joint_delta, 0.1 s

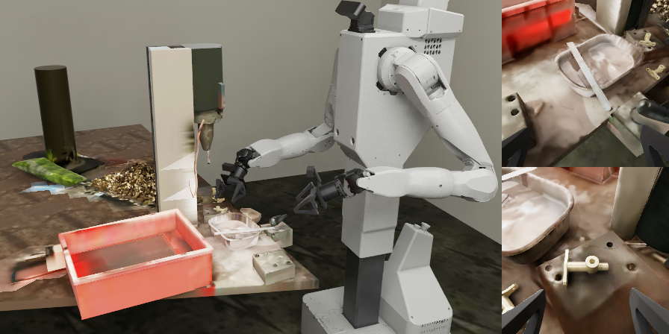R joints 1 -25 16 97 -8 -27 30, 578 -129 68, 61 59 -52, 69 -72 0, 70. L joints -31 23 6 -128 12 32 23, 423 222 169, 77 -44 -47, -50 -87 0, 89. Torso joints -226. Base. Head -6 56. Camera 1100 1685 888, -31 -89 -34, -94 33 0

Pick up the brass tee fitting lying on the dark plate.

R496499503494500500503501 B500500500
